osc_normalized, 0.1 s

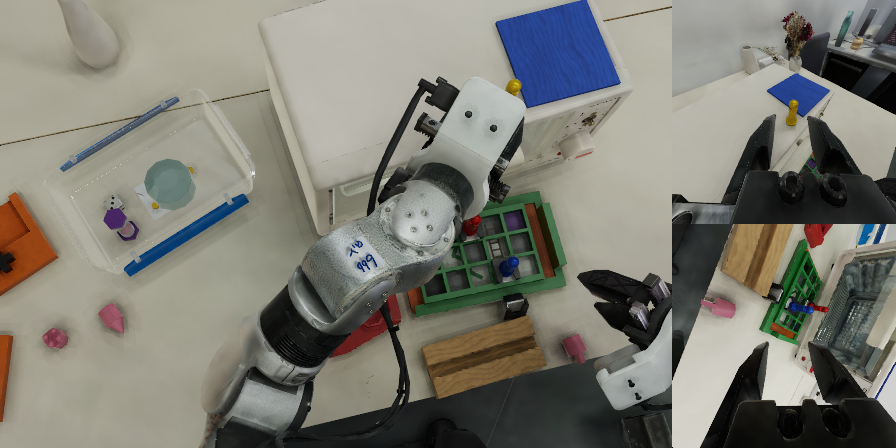R 211 -263 91, 55 41 -73, 60 42 68, 39. L 366 -173 229, 66 -65 -39, -70 -71 1, 31. Camera 142 16 819, 25 -5 -97, -21 -98 0

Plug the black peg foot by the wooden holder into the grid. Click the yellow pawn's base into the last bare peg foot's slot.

[-0.001, 0.019, -0.004, -0.081, -0.023, 0.076, 0.01, 0.000, 0.000, 0.000, 0.000, 0.000, 0.000, 0.22]
